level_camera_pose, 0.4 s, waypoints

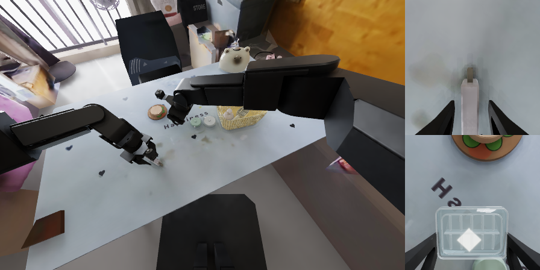R -113 453 353, -30 95 12, 35 -1 94, 69. L -204 468 166, 30 94 -16, -50 1 -87, 36. Base. Camera 502, -2 87 50, 100 2 0
R472613338470595512535499594069 L449617291530594484450501413036 B500500500

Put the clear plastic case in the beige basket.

R499597341482596520574500567046 L449618292530594484451500413037
